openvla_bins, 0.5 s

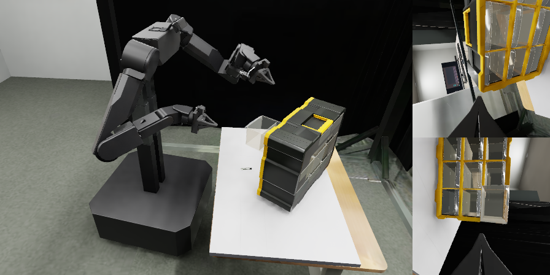R 35 -53 1227, 95 27 -17, 12 -79 -59, 0. L 279 -233 1246, 69 68 -27, -30 60 74, 0. Base. Camera 888, 0 -83 -56

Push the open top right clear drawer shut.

128 128 128 128 128 128 0 128 128 128 128 128 128 0 145 138 127
